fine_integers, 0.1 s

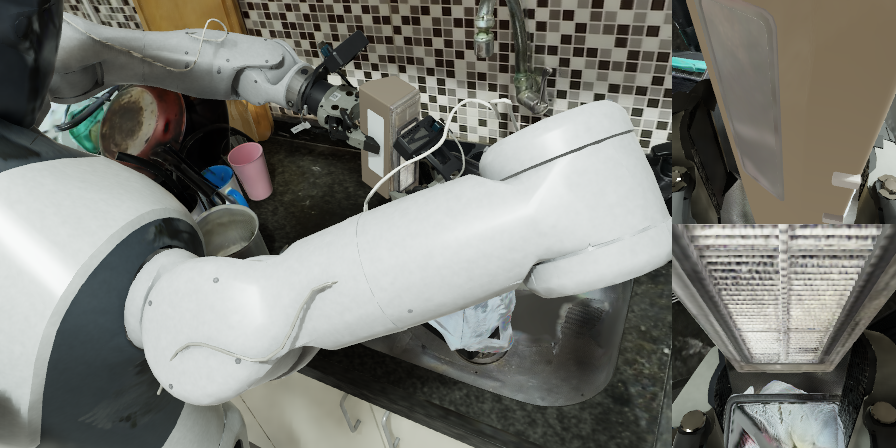R 425 -205 154, 35 88 -32, 93 -37 0, 60. L 439 -178 245, -16 -95 -27, -99 17 -1, 62. Camera -171 -520 731, 57 46 -68, 45 -87 -21
42511,-20461,15402,-17615,-11864,-12650,5961,43907,-17825,24484,12612,-15069,9686,6217

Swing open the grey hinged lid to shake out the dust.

42555,-19984,15825,-17494,-11775,-12687,5460,43614,-17970,24409,12452,-15141,9598,2238
